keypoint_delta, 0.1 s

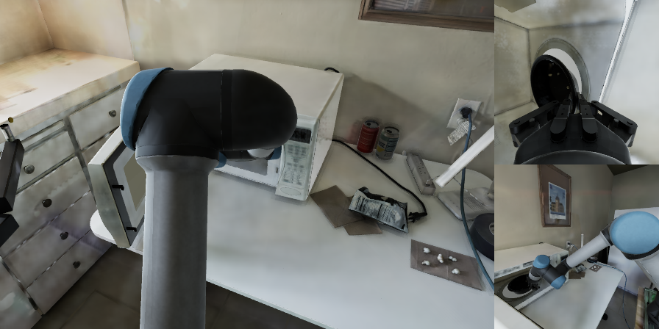R -56 619 930, 14 83 55, -21 56 -80, 9. Camera 728, 0 60 80, 100 -1 0

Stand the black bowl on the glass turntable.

R500506499499505493502495507
